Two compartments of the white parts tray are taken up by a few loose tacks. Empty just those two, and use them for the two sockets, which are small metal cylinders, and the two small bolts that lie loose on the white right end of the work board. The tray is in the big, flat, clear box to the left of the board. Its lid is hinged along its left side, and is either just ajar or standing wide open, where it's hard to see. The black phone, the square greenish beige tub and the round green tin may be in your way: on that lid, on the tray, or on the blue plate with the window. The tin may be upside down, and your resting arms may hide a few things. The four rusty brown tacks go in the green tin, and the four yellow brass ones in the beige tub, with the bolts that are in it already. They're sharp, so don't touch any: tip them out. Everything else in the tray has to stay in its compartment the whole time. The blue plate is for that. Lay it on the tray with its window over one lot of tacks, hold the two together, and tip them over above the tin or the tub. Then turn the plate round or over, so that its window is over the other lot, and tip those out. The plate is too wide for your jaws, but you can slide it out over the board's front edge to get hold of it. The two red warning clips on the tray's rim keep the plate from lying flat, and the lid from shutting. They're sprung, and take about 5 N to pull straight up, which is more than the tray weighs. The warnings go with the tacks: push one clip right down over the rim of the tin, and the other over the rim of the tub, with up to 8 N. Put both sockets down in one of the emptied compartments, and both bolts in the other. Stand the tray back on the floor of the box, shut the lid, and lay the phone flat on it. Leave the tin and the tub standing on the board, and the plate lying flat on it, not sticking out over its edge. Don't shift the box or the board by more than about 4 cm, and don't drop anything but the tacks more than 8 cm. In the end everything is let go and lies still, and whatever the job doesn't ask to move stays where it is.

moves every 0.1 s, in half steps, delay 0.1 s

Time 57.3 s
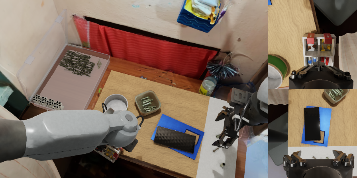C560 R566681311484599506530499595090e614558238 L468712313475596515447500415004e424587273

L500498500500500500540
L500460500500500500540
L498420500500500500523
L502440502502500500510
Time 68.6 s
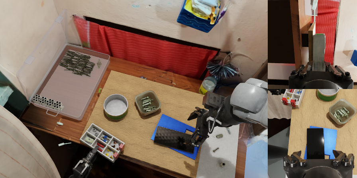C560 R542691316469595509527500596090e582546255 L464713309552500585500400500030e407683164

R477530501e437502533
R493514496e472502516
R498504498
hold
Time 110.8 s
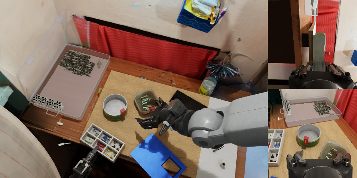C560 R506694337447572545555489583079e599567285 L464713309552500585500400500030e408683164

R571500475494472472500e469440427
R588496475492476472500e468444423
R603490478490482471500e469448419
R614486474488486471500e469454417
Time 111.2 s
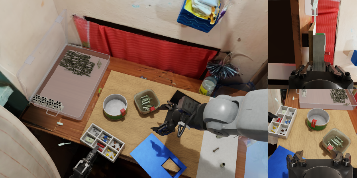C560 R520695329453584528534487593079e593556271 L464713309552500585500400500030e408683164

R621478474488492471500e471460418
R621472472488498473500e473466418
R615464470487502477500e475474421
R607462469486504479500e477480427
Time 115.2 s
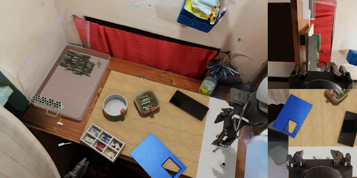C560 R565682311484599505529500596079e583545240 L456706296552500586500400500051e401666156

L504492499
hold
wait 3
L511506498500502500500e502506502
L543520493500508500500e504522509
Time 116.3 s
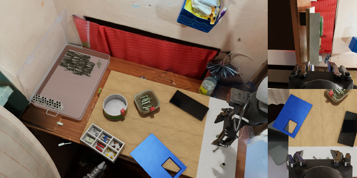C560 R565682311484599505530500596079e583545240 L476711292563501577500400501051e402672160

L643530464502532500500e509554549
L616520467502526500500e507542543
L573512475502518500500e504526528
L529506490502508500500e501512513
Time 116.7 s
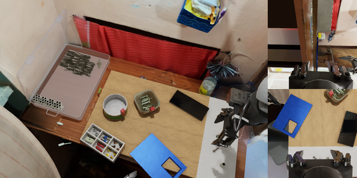C560 R565682311484599505530500596079e583545240 L502716285578500563500400500051e403681168

L504504501
L500502500
L502500500
hold
L516500512e511516507
L542500532e531544519
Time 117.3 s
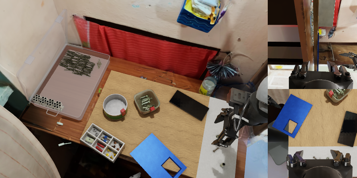C560 R565682311484599505530500596079e583545240 L505716285579500562500400500051e404683170

L549500536e536550522
L527498518e519526515
L505502505
hold
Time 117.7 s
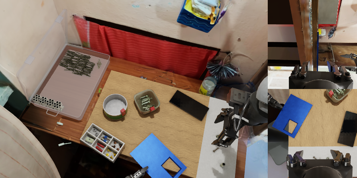C560 R565682311484599505530500596079e583545240 L511716290579499562500400500051e409689173

hold
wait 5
L502500498500500500460
L502500498500500500460
L500500500500500500460
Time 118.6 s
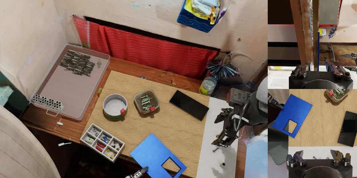C560 R565682311484599505530500596079e583545240 L511716290579500561500400500031e409690173

L500498500500500500479
L500498500500500500494
hold
hold
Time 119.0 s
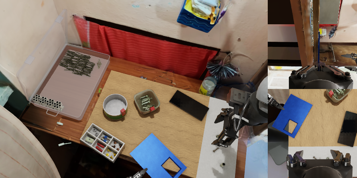C560 R565682311484599505530500596079e583545240 L511716290579500561500400500004e408689173

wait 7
L500472500
L500444500
L502426502
L502424500
L500452500e481484504
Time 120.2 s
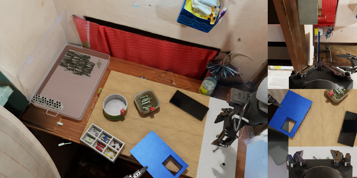C560 R565682311484599505530500596079e583545240 L511707290579501561501400501004e406687172

L502480498e488492506
hold
hold
L500496502
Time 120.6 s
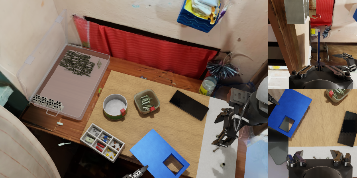C560 R565682311484599505530500596079e583544240 L511703290579500561500400500004e403684173

L500496502
hold
L496496501500500498497e490494508
L481492504499502494497e460472530
L452494512500500492496e427442553
L412504527499494496496e408408563
L370512541496486501496e409382558
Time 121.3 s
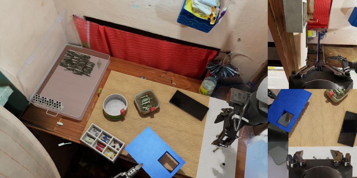C560 R565682311484599505530500596079e583544240 L504700292578496562494400500004e394676179

L332510555497476505496e423366542
L314502555500468510496e446368523
L330496544501468513496e467390503
L388494524502478509497e484432497
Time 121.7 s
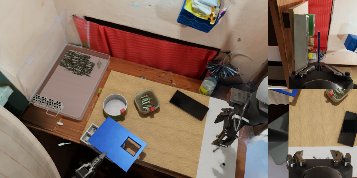C560 R565682311484599505530500596079e583544240 L470700302565499576497400501004e380652187

L455498508501492504497e496474499
L489502502
hold
L496502501
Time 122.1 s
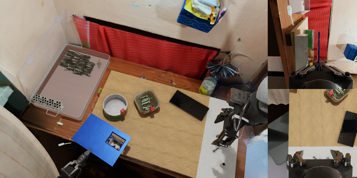C560 R565682311484599505530500596079e583544240 L460699304561500580500400500004e378645187

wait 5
L500516500e501516504
L502548500e506540510
L504560499e508548510
L500540498e505528507
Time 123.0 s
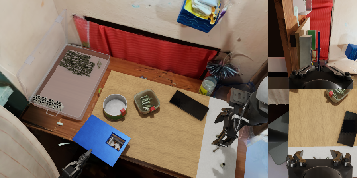C560 R565682311484599505530500596079e583544240 L460705305561500580500400499004e379648187

L498512500
hold
hold
hold
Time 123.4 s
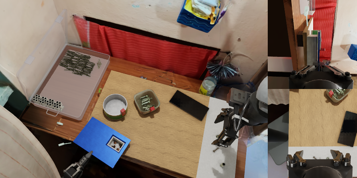C560 R565682311484599505530500596079e583544240 L460708304560500580500400500004e379650188

hold
L502500498500502498540
L502500498500502500540
L500504500500500502540
L500506500500500502540
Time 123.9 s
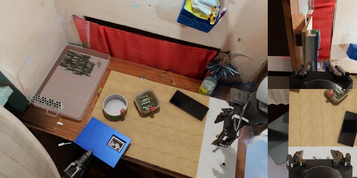C560 R565682311484599505530500596079e583544240 L460707304561499579499400499037e379651188

L500504498500500500528
L500504498498500500515
L498506500
L498508500
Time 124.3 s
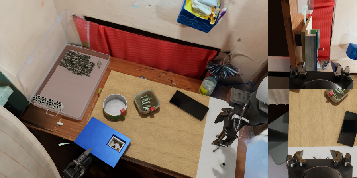C560 R565682311484599505530500596079e583544240 L461707304561499579499400499071e379651188

L498506500
L498506500
L498506500
L498506500
L498506500
L498504500
L498504500
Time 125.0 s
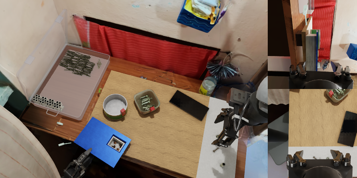C560 R565682311484599505530500596079e583544240 L460708304561499579500400499071e379652188

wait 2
L510510508500494500500e503518503
L526526528500482500500e512548509
L535528528498480498500e516556512
L524514510498492498500e509530506
L508504500
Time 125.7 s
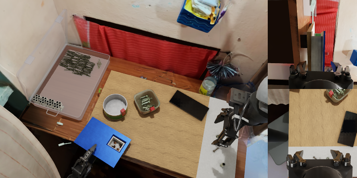C560 R565682311484599505530500596079e583544240 L464712309552500585500400500071e381658190

hold
hold
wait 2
L500500500500500500460
L500500500500500500460
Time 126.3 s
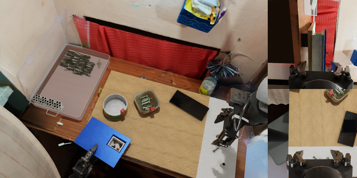C560 R565682311484599505530500596079e583544240 L464712309552500585500400500066e381659190

L500500500500500500460
L500500500500500500460
L500498500500500500467
L500498500500500500467
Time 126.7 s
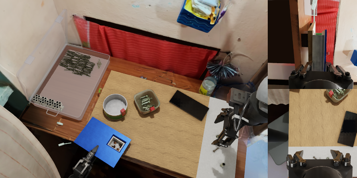C560 R565682311484599505530500596079e583544240 L464712309552500585500400500034e381658190

L500498500500500500467
hold
L500498500
L500500500
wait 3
L500460500
L500420500
L503388503
L509380504507502497490
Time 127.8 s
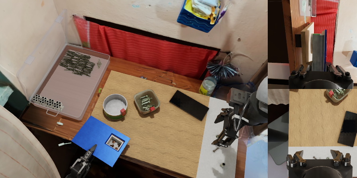C560 R565682311484599505530500596079e583544240 L463705309552502586501400502034e380652188

L508424502
L508466502
L502492500
L502492500
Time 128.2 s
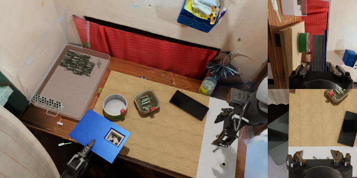C560 R565682311484599505530500596079e583544240 L464693309552500585500400500034e378645187

L502492500
L502492500
L502492500
L502492500
L502494500
L500496502
L500496502
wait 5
L503494503502500500490e500502500
L512486511509506506490e501514504
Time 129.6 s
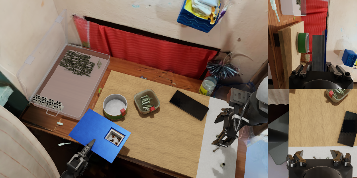C560 R565682311484599505530500596079e583544240 L464693309552500585500400500034e378646187

L521474523519512515490e504528511
L520468537528514521490e507542516
L521464546533516526490e509552523
L516464555538514533490e512558527
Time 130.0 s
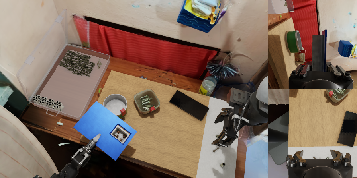C560 R565682311484599505530500596079e583544240 L470687313561493579510402484034e379652190

L507466567541510538490e515562534
L497470577538506541490e518564539
L485474587536500543490e521564542
L471472594536496543490e525562545
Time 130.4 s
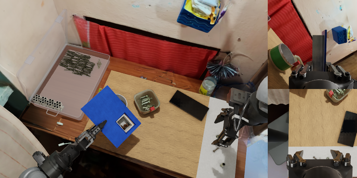C560 R565682311484599505530500596079e583544240 L473681326571492570534417456034e383664197

L458476597532490542490e526556547
L445476598527484537490e525548545
L445478590520484531490e523540542
L446480576515484524490e521534535
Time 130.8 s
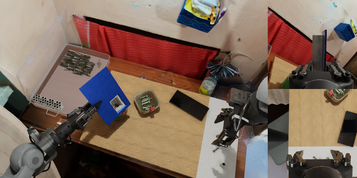C560 R565682311484599505530500596079e583544240 L467677344569498573558442443034e387675205

L454482559513486517490e517524526
L469490536508490510490e511514517
L484496517503496503490e505506507
L490498508
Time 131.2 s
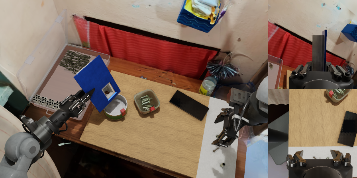C560 R565682311484599505530500596079e583544240 L460674353564500577568453444034e390680210

L492498506
L495498505
L495498503
L495498503
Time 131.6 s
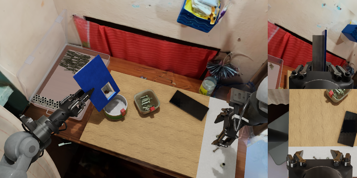C560 R565682311484599505530500596079e583544240 L460674353564499577568453444034e391680211

L495498503
L495498503
L495500503
L497500503
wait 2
L505502497509498514490
L510506492519496527490
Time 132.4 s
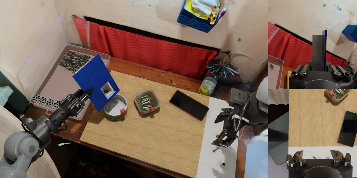C560 R565682311484599505530500596079e583544240 L459674354563499578569455443034e390680210

L522506482523500528490
L525512481523502528490
L523514481522502530490
L523514481522500530490
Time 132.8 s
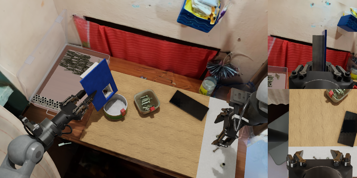C560 R565682311484599505530500596079e583544240 L462675352562500578577481439034e389678209

L525514481523500528490
L527516481523502528490
L525512481522500530490
L523506481522500530490
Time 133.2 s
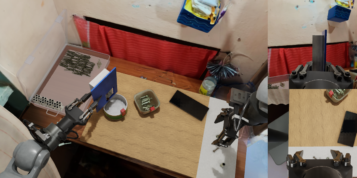C560 R565682311484599505530500596079e583544240 L466678349562500578578510438034e389677207

L525502479523502528490
L525504481523500528490
L525508481523500528490
L525508479523502528490
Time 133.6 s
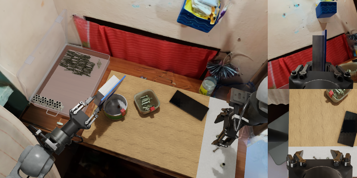C560 R565682311484599505530500596079e583544240 L470678345562500578573537442034e388676205

L523510481523500528490
L522510482523500528490
L523514481523500528490
L520514482523500528490
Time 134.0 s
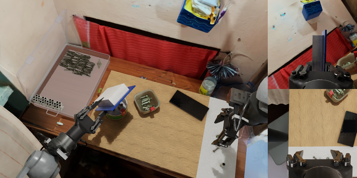C560 R565682311484599505530500596079e583544240 L474680342563500578561562451034e387675204

L515510487511500515490
L508500494
L500480498494500490490
L500464500487500483490
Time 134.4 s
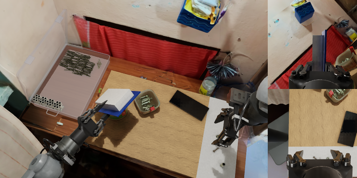C560 R565682311484599505530500596079e583544240 L477682340563501578556569454034e387675204

L498448502483498476490
L500446500479498473490
L502466498464500451490
L500484498446500429490
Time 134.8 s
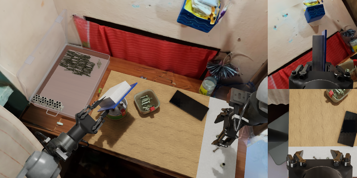C560 R565682311484599505530500596079e583544240 L477673340563500578569546444034e387674204

L498502500439500425490
L495504503439498425490
L497502503441498423490
L498504502439498423490
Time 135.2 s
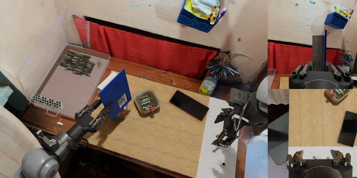C560 R565682311484599505530500596079e583544240 L477672340563499578576476439034e390679203

L496506501437498424490
L498502500439500425490
L500502500441500423490
L498504500439500423490
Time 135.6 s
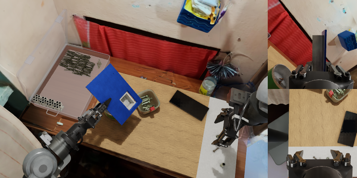C560 R565682311484599505530500596079e583544240 L477672340562500579543416466034e395685202

L500506498464500457490
L500504498494500492490
hold
hold
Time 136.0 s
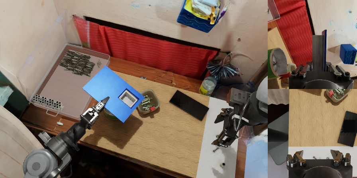C560 R565682311484599505530500596079e583544240 L476673341561500579520403485034e397688201

hold
hold
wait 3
L501506496498500498490e503502495
L497522487497498495490e507506477
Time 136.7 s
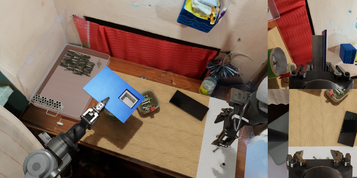C560 R565682311484599505530500596079e583544240 L476673340562500579519403485034e398688200

L492544472496498491490e514508456
L489566457492496488490e521508435
L486584444489494487490e526504420
L484590433489494485490e528498410
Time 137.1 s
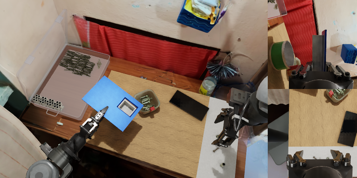C560 R565682311484599505530500596079e583544240 L475682333560498580513401488034e401689190

L485588423489494485490e529490406
L483588418489494487490e529482406
L486578417488494489490e526476413
L488564426490494492490e522472427
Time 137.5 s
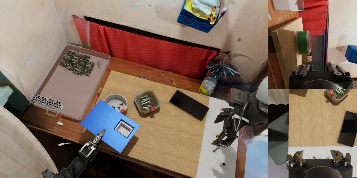C560 R565682311484599505530500596079e583544240 L472699318556498583503400495034e407687173

L493546441493496494490e516476446
L496526464495498497490e509484467
L497512485e503492486
L501502496
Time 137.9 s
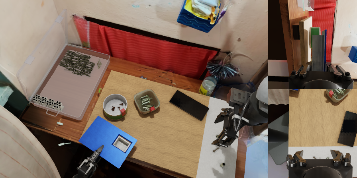C560 R565682311484599505530500596079e583544240 L470707308554500584500400500034e410684163

hold
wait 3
L502510500e504504501
L500530500e509512504
L498538500e509512506
